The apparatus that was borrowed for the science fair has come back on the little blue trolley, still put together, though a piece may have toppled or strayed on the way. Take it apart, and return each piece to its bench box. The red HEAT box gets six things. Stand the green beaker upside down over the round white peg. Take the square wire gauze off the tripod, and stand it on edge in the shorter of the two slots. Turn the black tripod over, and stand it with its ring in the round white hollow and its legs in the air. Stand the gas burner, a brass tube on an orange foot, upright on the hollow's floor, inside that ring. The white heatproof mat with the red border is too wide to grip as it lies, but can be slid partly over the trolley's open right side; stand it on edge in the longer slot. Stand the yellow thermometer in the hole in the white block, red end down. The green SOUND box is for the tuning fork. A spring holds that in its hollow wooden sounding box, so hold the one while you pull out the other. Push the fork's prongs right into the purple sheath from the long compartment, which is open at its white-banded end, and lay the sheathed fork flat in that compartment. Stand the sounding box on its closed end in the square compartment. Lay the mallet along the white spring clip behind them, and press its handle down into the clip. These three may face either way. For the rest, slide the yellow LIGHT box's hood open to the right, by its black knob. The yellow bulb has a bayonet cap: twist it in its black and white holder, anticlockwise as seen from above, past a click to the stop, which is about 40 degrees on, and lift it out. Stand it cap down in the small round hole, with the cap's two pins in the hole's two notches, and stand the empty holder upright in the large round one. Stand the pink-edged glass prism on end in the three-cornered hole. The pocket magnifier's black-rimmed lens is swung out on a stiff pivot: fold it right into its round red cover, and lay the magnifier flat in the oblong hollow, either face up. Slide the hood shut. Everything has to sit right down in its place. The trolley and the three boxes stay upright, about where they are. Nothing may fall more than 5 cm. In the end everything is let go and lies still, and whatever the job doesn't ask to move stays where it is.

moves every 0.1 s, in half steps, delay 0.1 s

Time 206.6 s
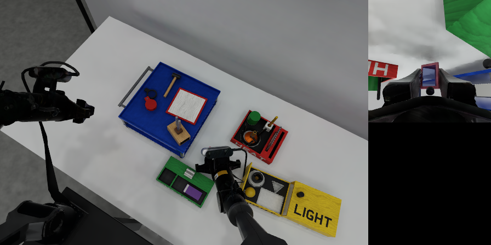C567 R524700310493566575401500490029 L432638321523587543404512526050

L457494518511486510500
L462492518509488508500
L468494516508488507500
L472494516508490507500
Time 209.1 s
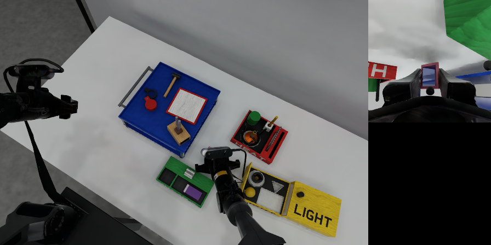C567 R524702310492565576401500489029 L421636324510585551401503515050

R502512499
R502510496497500499490
R502506496
R502504496
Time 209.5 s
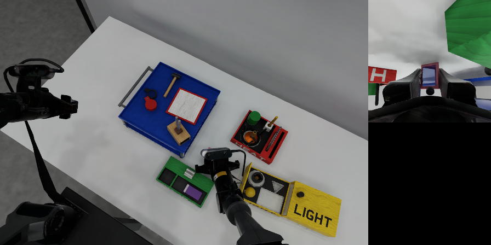C567 R524703310492565576401500489029 L421636324510585551401503515050

R502504496
R503504498
R503504498
hold
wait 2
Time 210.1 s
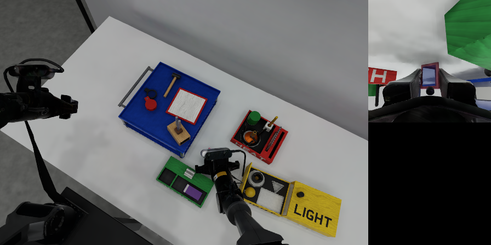C567 R524704310492565575401500489029 L421636324510585551401503515050

R502500499500502500514
R502500499500502500508
R500500500500502500505
hold
hold
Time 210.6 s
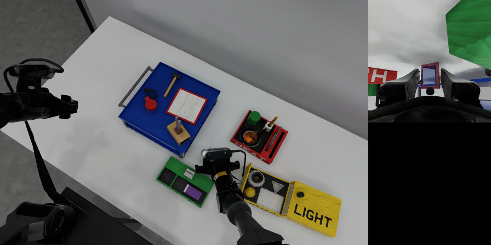C567 R524704310493565575401500490037 L421636324510585551401503515050

hold
R501482478498502504500
R503464457495504507500
R505456453489514518500
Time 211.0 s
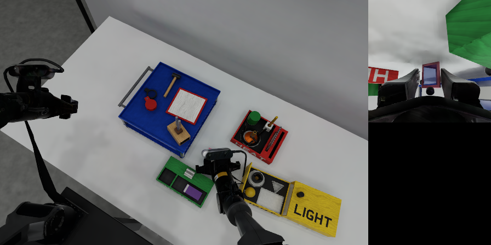C567 R525703309493566575400500491037 L421636324510585551401503515050

R507458461485524525500
R505464485485528530511
R505468501489530532511
R507476508490534534505
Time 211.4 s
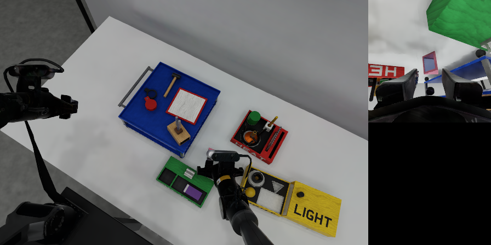C567 R525696304493570571401487503044 L421636324510585551401503515050

R507478512490534534500
R507480512490534534500
R504482511489534532500
R503480512490534534500
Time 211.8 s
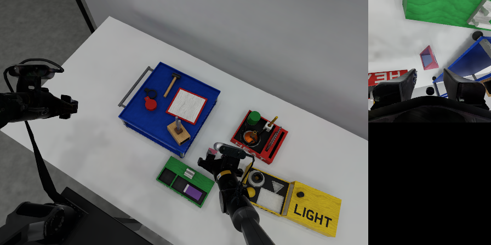C567 R526693306494573568407471522047 L421636324510585551401503515050

R504476514491534533500
R503498489481524523500
R503520466471512510500
R503532454468504505500
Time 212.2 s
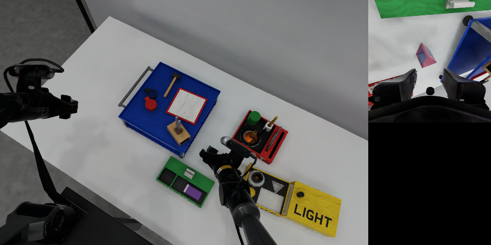C567 R525692307494577563417461539047 L421636324510585551401503515050

R503516470475514512500
R503496494483524519500
R502484508487532526500
R504482511487538529500
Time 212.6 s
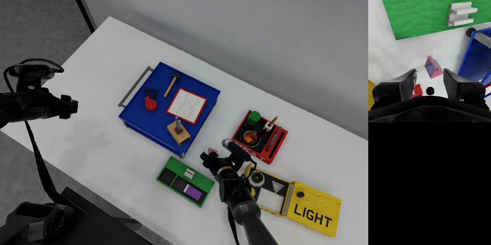C567 R525694303492585552423462551047 L421636324510585551401503515050

R503486510487538529500
R502490508485540530500
R502494508484538528500
R503498505482538529500
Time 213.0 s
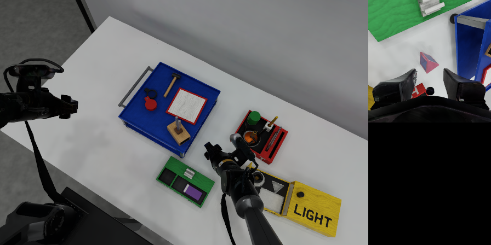C567 R525691306490587549442455568047 L421636324510585551401503515050

R503502501479538528500
R502506499478538526500
R502508496476536526500
R501508495476536526500
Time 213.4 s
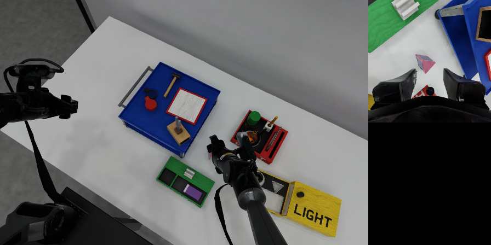C567 R525690307487589543463455581047 L421636324510585551401503515050

R501508495474536527500
R501508495474538527500
R502510496473538525500
R501510495473536525500
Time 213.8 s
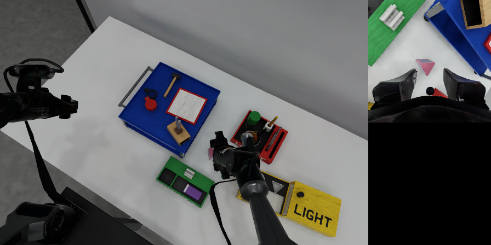C567 R525690308482592535486462592047 L421636324510585551401503515050

R501510495472536523500
R503510494472536523500
R503512494472536523500
R503512494472538523500
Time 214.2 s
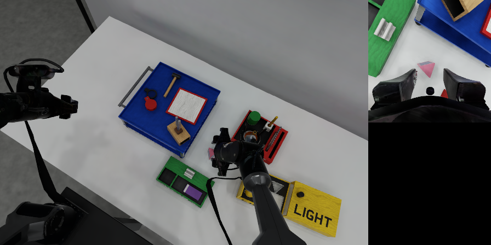C567 R525690309476593527508474596047 L421636324510585551401503515050

R505514493469538523500
R504514491469536523500
R506512490472532519500
R505512488472528516500
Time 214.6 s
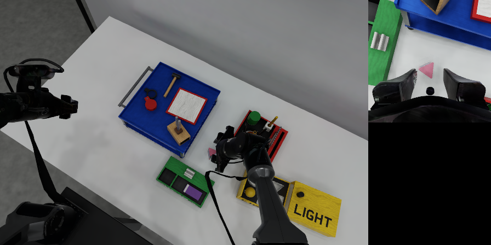C567 R525692310470593520530489595047 L421636324510585551401503515050

R503510489481520511500
R501508490488512507500
R502506492493506504500
R502506492494502501500
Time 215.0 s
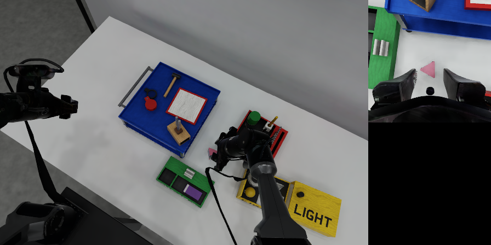C567 R526692309467593516539498592047 L421636324510585551401503515050

R503506494494502501500
R502506492
R503504494
R502502496
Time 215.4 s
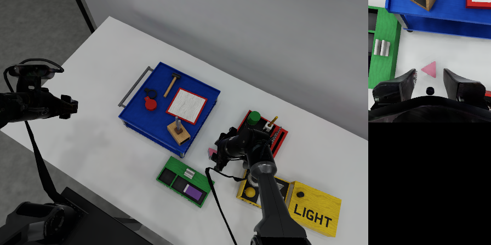C567 R526693309467593515540500592047 L421636324510585551401503515050

hold
hold
hold
hold
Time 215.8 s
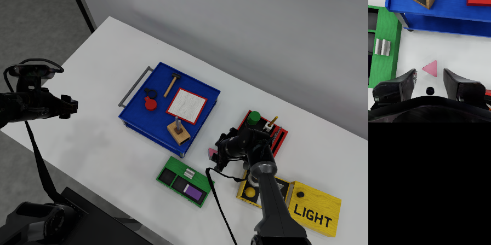C567 R526693309466593514540501592047 L421636324510585551401503515050

R492516502
R485530502502502499500
R481536504
R480536505
R480524502
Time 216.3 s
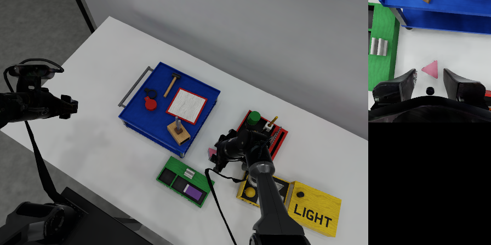C567 R525697309467593514541501591047 L421636324510585551401503515050

R484520505
R485516506
R485516511504502500500
R487512514
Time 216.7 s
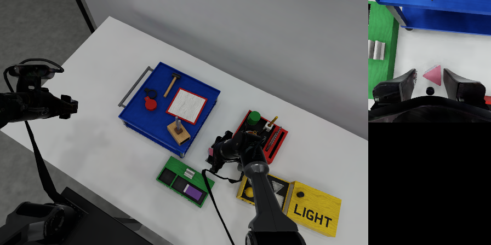C567 R523700309467594513541502591047 L421636324510585551401503515050

R493506508503502501500
R500504500
R500502500
R500500500501500502492
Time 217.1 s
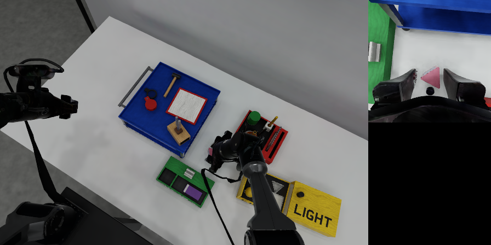C567 R523702309467593514542501591047 L421636324510585551401503515050

R500500500500500500492
hold
hold
hold
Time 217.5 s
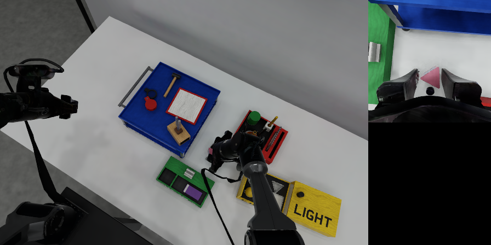C567 R523702309467593514542501591040 L421636324510585551401503515050

hold
R501500502500500500461
R500500500500500500461
R500500500500500500472
R498500501500500500472
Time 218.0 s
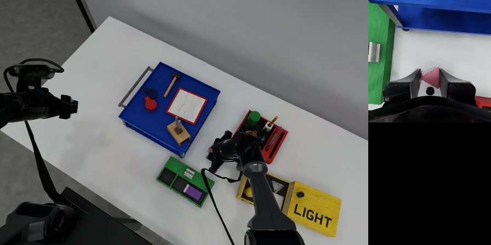C567 R523702310467593514542501591029 L421636324510585551401503515050

R500500500500500500472
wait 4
R508474493 L512504509498512504540
R518448487501498497490 L523510516495524507540
R530424485506498499490 L533512520494530510532
R540410486513496499490 L536512518492532509513
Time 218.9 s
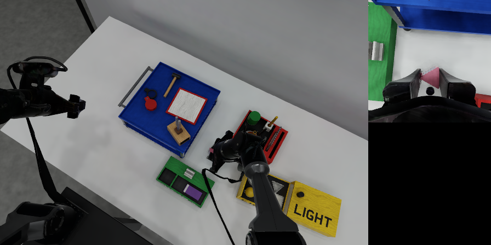C567 R524698309467593515542501591029 L422637326510586549402500521089

R543412487516496500490 L537512516492530507500
R551424480516496500490 L539512515492532507500
R554434473516496500490 L540514514492532507500
R559438470518496499490 L539514512492532507500
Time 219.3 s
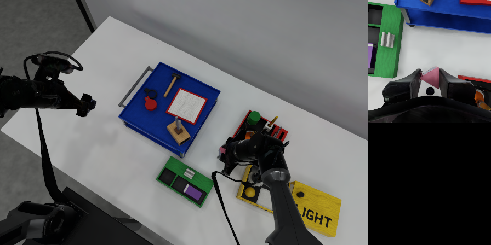C567 R532686305467592519541495591029 L427639330514589544407496537097

R564450467520496498490 L539516512491530505500
R569458464519498496490 L539516512491530505500
R571466463519498496490 L540516514491532505500
R573478462516498495490 L542516513492532507500
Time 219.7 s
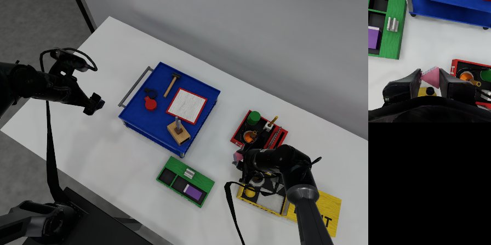C567 R543679299468591526539487591029 L432642333517591539415494552097

R575488461515500494490 L542518513492532507500
R575496461514500492490 L541518511491532505500
R550496475512500493490 L531514505495522503500
R550504478510500494490 L531514505495522503500
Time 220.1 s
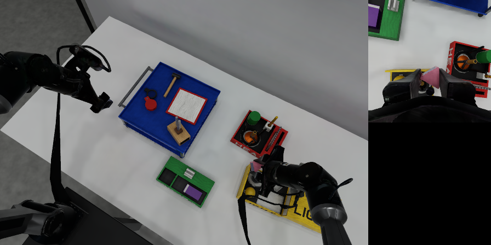C567 R555679292470590532539481590029 L437644337519593533425492566097

R555514475510500494490 L535516508495524503500
R564522467508500493490 L539520512493530504500
R550514478506500494490 L531514505494522501500
R546520480506500494490 L534516506494524501500
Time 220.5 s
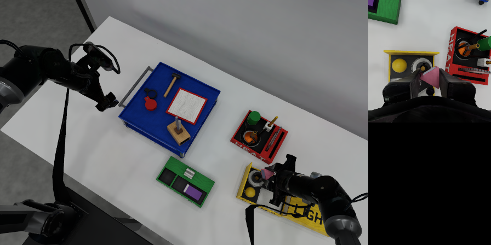C567 R564682287472590535539477589029 L442647340520594528434492575097

R550532478505502493490 L539520507494526501500
R554542473503502494490 L543524510492530502500
R548550475 L549532513492536502500
R539550480500502496490 L555538519491542505500
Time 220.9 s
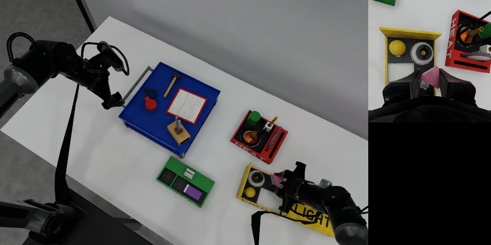C567 R572687283476590537539474588029 L447651343522595523445493583097

R522534487 L560546520493546504500
R509518492 L563550521492548502500
R502504496 L562554519492548502500
L561556518492546502500
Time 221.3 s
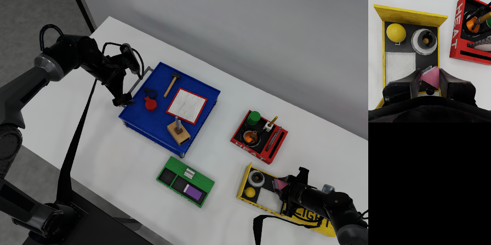C567 R576692281477590537539474588029 L455659349524596515467494594097

L543538507494532501500
L539536503493528500500
L536532502495526499500
L536532502495526499500
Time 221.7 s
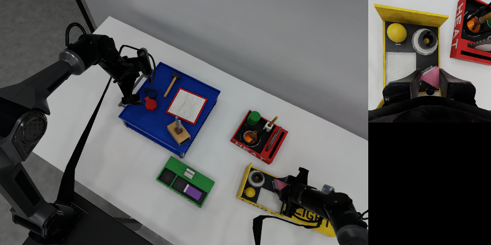C567 R575693281477590537539474588029 L462667353525596508485496599097

L532530500495524499500
L529524497495520499500
L525518495495516499500
L521514492495512499500
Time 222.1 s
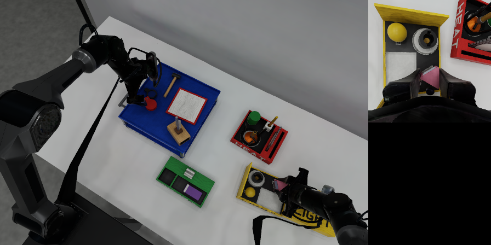C567 R576693281477590537539474588029 L465673356526597504497497600097

L518512492495512499500
L518510492495510499500
L517510490496510498500
L517510490496510498500
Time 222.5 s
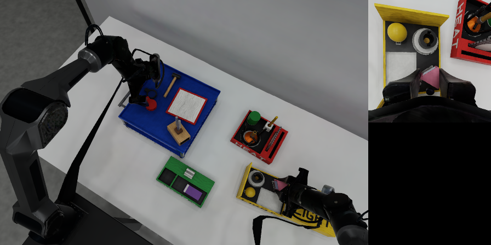C567 R576693281477590537539474588029 L467675357526597502502497600097

L516506488496508498500
L515502489496506498500
L513498490
L510496489
